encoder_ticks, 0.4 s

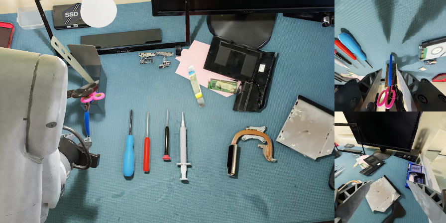R joints -15 22 -21 -111 71 0 19, 350 -400 155, 74 32 -59, 38 -93 -2, 78. L joints 150 99 -80 -137 -1 51 20, 315 188 83, 52 -16 -84, 22 97 -5, 32. Camera 152 -7 958, 25 1 -97, 2 -100 0
1876,2297,1813,790,2854,2044,2265,78,3757,3173,1142,486,2042,2629,2271,32

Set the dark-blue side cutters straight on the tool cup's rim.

1876,2297,1813,790,2854,2044,2265,78,3766,3174,1142,485,2037,2662,2264,32
